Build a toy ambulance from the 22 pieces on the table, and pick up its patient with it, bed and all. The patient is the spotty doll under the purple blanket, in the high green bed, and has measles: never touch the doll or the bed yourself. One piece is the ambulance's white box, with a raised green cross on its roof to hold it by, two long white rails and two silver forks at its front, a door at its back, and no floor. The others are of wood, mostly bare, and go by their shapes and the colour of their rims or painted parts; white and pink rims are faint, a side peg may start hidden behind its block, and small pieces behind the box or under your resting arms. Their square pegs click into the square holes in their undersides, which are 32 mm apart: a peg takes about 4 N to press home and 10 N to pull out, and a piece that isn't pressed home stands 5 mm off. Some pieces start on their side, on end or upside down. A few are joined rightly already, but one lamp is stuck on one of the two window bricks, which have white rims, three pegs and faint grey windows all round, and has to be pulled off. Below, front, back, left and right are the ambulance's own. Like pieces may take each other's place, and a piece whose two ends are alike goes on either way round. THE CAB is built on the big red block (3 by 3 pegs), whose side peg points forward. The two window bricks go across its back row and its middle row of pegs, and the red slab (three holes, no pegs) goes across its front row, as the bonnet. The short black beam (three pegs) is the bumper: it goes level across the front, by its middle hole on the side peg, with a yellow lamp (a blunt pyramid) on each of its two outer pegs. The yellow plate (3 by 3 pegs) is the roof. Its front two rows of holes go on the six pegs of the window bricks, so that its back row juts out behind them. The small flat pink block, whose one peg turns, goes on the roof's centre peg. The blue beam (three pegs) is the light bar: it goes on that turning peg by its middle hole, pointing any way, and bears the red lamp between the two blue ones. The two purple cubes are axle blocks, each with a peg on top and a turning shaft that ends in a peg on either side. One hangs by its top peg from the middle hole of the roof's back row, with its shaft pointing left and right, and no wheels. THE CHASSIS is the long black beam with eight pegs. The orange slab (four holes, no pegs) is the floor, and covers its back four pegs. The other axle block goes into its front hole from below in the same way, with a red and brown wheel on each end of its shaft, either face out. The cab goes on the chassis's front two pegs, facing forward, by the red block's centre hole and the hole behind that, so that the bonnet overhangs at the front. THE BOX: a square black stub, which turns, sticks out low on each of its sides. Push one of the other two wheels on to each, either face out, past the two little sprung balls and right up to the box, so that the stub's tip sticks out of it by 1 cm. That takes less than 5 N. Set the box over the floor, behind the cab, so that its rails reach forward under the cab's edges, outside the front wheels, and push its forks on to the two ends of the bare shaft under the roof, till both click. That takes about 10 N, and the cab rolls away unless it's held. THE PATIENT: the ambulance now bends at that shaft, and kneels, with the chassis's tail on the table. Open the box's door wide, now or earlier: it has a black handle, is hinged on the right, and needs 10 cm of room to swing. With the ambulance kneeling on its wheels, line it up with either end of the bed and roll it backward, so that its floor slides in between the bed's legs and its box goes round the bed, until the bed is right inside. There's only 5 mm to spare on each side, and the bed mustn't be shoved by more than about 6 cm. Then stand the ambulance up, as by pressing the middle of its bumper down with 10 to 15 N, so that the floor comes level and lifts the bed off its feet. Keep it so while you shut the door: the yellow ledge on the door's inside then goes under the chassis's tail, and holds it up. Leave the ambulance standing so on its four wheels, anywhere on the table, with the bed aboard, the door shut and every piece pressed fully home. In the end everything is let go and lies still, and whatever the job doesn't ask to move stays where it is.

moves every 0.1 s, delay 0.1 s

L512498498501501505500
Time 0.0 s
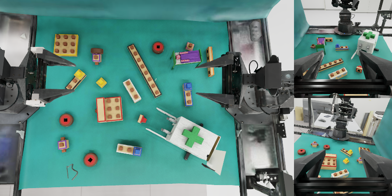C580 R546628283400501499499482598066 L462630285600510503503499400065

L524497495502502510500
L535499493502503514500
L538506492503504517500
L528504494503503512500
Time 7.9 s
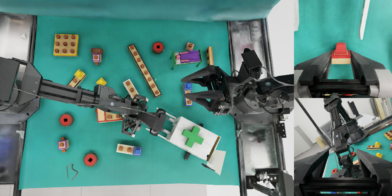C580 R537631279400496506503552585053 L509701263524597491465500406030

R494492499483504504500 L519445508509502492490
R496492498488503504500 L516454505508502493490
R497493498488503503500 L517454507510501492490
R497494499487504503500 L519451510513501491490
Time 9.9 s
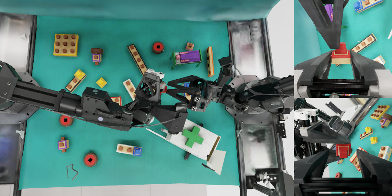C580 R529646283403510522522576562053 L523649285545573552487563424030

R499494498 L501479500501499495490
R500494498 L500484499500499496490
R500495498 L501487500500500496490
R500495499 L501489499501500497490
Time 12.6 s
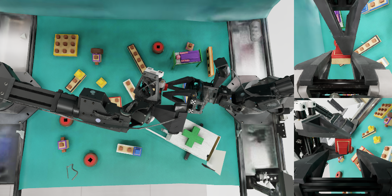C580 R525646282402510519520574564053 L523647285546570554489565425030

R486501504
R489500503
R492499503
R495500502
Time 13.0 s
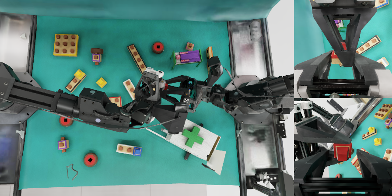C580 R521647282402510519520574564053 L523646285546570554489565425030

R497499502
R498499502
R498499502
R499499502
R499499502
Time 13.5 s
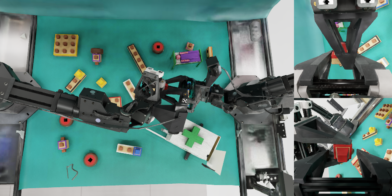C580 R520647282402510519520574564053 L523646285546570554489565425030

R499499502499501501460
R499499501500501501460
R500498501500500501461
R500500501500500500471
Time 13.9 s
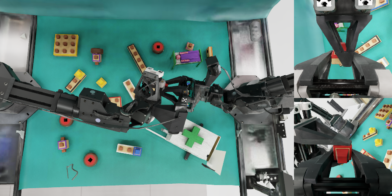C580 R520646283402509520520575564031 L523646285546570554489565425030

R500500501500500500471
R500500501500500500471
L500501499500500501518
L500501500500500501518
L501501500500500501516
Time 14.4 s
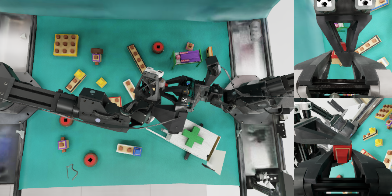C580 R520646283402509520520575564030 L523646285546570554489565425038

L500502501
R501500498 L500503501
L500503501
L500503501
L500504501
L500503500
L499490497500500498500
L498478494499500496500
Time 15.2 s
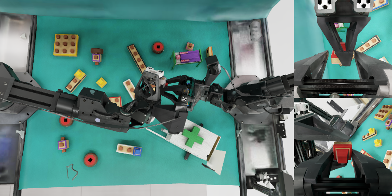C580 R520646283402509520520575563030 L523646285546571554489565424047

R513509496497497496490 L494472489499500496500
R525518494494494492490 L490472485499501496500
R523518494494494493490 L491476488499501497500
R525520493494494492490 L494492493500501500500
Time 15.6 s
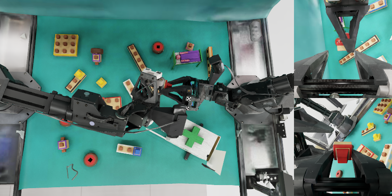C580 R525648282402514516521577561030 L522640282547570553490564424047

R530525493492493490490 L496505499501500502500
R529524494492493490490 L497508501501500502500
R528528493492493487490 L497508502
R528534493491494484490 L497506501
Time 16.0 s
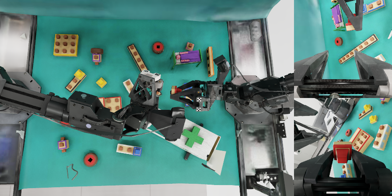C580 R535655279404526504524581554030 L521640281547570553490564424047

R520528495494496487490 L498505502
R512524496494497487490 L498504502
R508522495492498485490 L498504501
R510527496492499480490 L499502501
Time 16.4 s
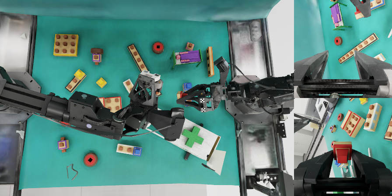C580 R540663276408539496533581548030 L521641281546571554489565424047

R511528497492499479490 L499501501
R513526499492501479490
R515526501493502478490
R517524504493504478490
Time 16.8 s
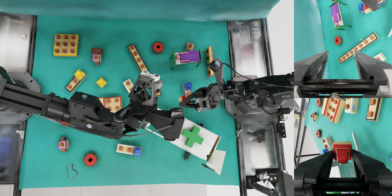C580 R545672275421560491552575541030 L520642281546570554489565425047

R520523505495504478490
R522521508498505478490
R523520510498506478490
R524517511498507478490
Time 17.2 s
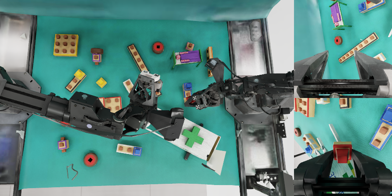C580 R553680276438578490572561533030 L520642281546570554489565425047

R524515512498508478490
R519512512499509478490
R514509513500509478490
R504506513500508479490
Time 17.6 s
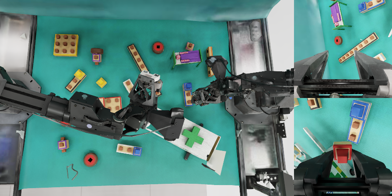C580 R561685280460591493588541524030 L520642281546570554489565425047

R497504513501509479490
R492504514501509479490
R490505515502508478490
R491510513502507483490
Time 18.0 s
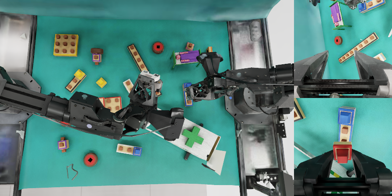C580 R560687285487599497598514515030 L520642281546570554489565425047

R494514510502506488490
R496514507501505492490
R497512506501504494490
R497509505501503495490
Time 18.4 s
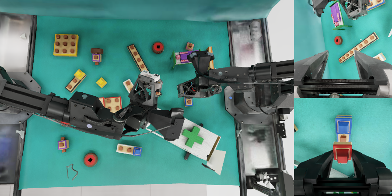C580 R558691287497600499599503511030 L520642281546570554489565425047

R499508504500503497490
R501508502
R502509502
R503507501
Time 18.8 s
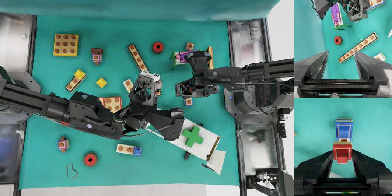C580 R557693288499600500599501510030 L520642281546570554489565425047

R504505501
R503503501
R504503501
R504503501
R504503502
R503502501
hold
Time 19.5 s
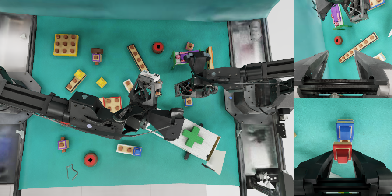C580 R557694288500600500600500509030 L520642281546570554489565425047

hold
hold
hold
R501500498
R503499495499500501490
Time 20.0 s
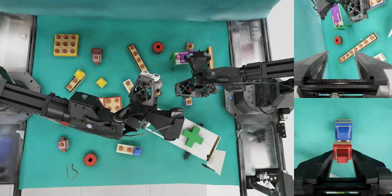C580 R558694288501600500600499508030 L520642281546571554489565425047

R502501496
R502503497499499500490
R501504498
R502505498
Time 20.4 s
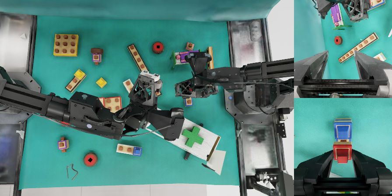C580 R558695287500600499600500507030 L520642281546570554489565425047

R502506499
R502505499
R502503499
R502502499
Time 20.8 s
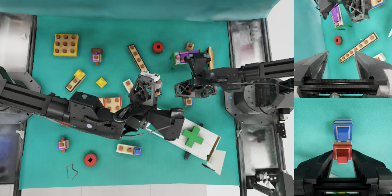C580 R558696287501600498600500507030 L520642281546570554489565425047

R503502500
R503502499
R502501499
hold
hold
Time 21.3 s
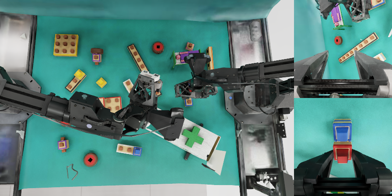C580 R558697287501600498600499508030 L520642281546570554489565425047

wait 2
R497499499
R494498499500500501490
R497499499
R499501499
R500501499500500500490
R501502499
R500502499
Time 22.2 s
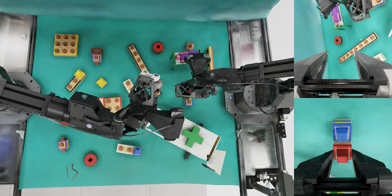C580 R558697287501600498600499508030 L520641281546570554489565425047

R501503499
R501503499
R501503499
R501503499
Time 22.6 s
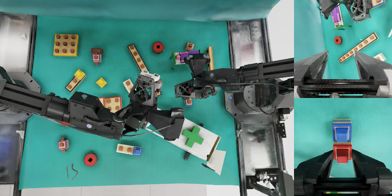C580 R558698287501600498600499508030 L520641281546570554489565425047

R501503499
R500502499
R500502499
R500503499
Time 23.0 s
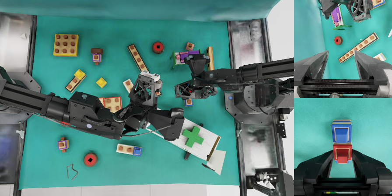C580 R558698287501600498600499508030 L520641281546570554489565425047

R500504499
R501504499
R501504499
R501504499
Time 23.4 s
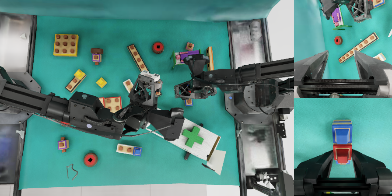C580 R558699287501600498600499508030 L520641281546570554489565425047

R501504499
R501505499
R502505499
R504505499500500498490
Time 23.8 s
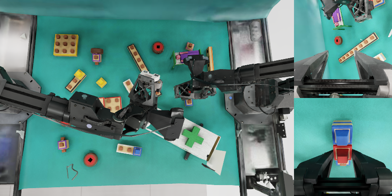C580 R558701287501600498600500508031 L520641281546570554489565425047

R505505499
R505505499
R506505499500500497490
R500500500500500500490
R500500500
R501501500
R502501499
R501501500500500499518 L492495500497497501500
R501501500500500499518 L483490499494495501500
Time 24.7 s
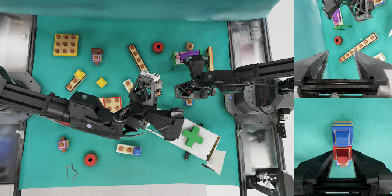C580 R559701287501600498600499508032 L520642281545571554489564424047

R502501500500500499516 L480502507490492501500
L479518514488490502500
L485525517490491503500
R498494500500500501500 L484528522490489504500
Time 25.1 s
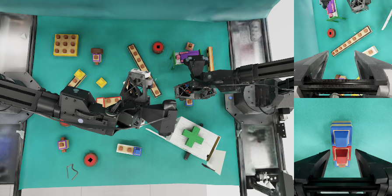C580 R559701287502600498600498508048 L513643282540577549493556417047

R494489501500500502500 L482530523489488504500
R492487501500500503500 L484527519490489503500
R490480501500500504500 L482527520490488503500
R490475501500500504500 L479529519488487503500
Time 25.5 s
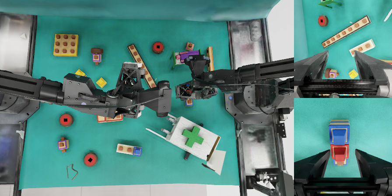C580 R560699287502600498600498508048 L507653289530585543503544410047

R491477501500500503500 L482525516490489502500
R495487501500500502500 L480525516490488502500
R498496501500501500500 L476528515489486503500
R497498501 L481523513491488502500
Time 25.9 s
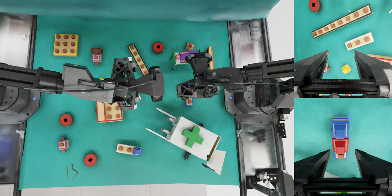C580 R560695287502600498600498508048 L501660293523590536513534407047

R497498501 L479524513490487502500
R496498501 L476526512489485502500
R496498501 L481520511492488502500
R497498501 L479521511491487503500
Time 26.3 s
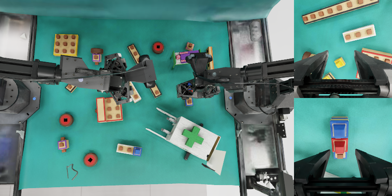C580 R560695287503600498600497508048 L493668297516595528528523407047

R495497501 L475524509489485503500
R496498501 L470527510488482503500
R496498501 L469528512488480503500
R498499501 L469526508488479503500
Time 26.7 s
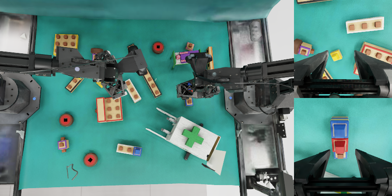C580 R560695287503600498600498508048 L484675299509598518545512411047

R497498501 L468526506488480503500
R498499501 L469525504488480503500
L471525503489481503500
L480518503493487502500
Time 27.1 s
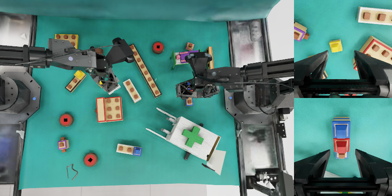C580 R559695287502600498600498508048 L474682301504600506564502423047

L486518502495491502500
L490520501496493503500
L490522501497494503500
L491522502497495503500
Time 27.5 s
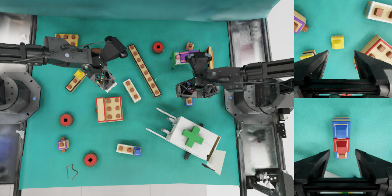C580 R559695287502600498600498508048 L471685301504600503569499427047

L491522502497495504500
L491521502497495504500
L491520501497496504500
L493520502498497504500
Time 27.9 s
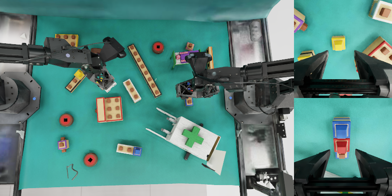C580 R559695287502600498600498508048 L470689301504600501571498430047

L494520502498498504500
L495517502499498504500
L494515501499498504500
L494512501499498503500
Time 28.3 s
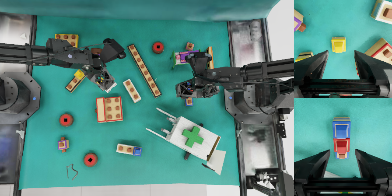C580 R559695287502600498600498508048 L470691301503600501572498431047

L494512501499499503500
L494511501499499503500
L494511501499499503500
L495509501499499503500
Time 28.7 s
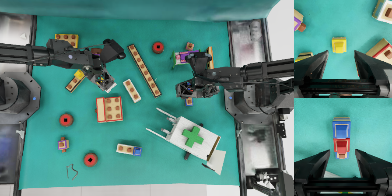C580 R559695287502600498600498508048 L469693301502600501572499431047

L497505501
L499502501
hold
hold
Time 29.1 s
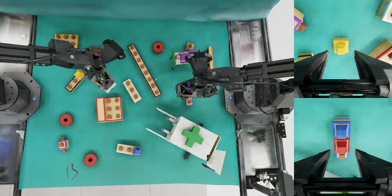C580 R559695287502600498600498508048 L468694301501600500573499431047

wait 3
L499508498
L498517498499499500500
L498520497
L499519498
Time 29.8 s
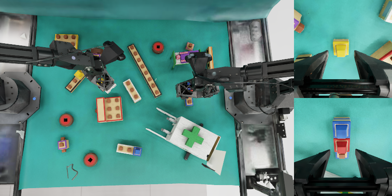C580 R559695287502600498600498508048 L468699301501600499573499432047

L499516498
L498515499
L499511499
L498509499
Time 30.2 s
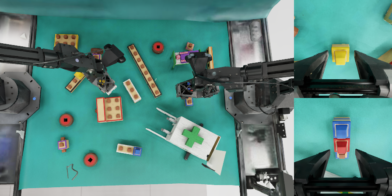C580 R559695287502600498600498508048 L468704301501600499574499432047

L499505500
L499502500
hold
hold
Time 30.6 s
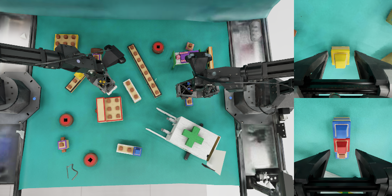C580 R559695287502600498600498508048 L468705301501600499574499432047

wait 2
L498501499500500501460
L498501499500500501460
L499500500500500500466
L499501499500500500471
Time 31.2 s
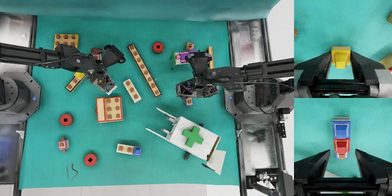C580 R559695287502600498600498508048 L468705301500600499574499432030

L500500499500500500471
L500500500500500500471
L503485500501499498490
L505470501501499496490
L492462499501499496490
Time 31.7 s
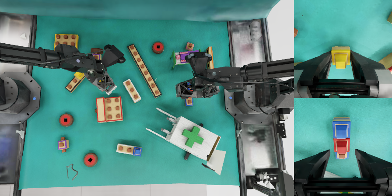C580 R559695287502600498600498508048 L467702301500600499574499433030

L482460497501498496490
L470466495501497497490
L466472495501496497490
L466476496501496497490
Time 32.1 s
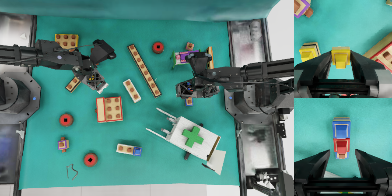C580 R559695287502600498600498508048 L458690299504600500576497435030

L464486495501496499490
L462494494500496501490
L464498495500497502490
L474499496
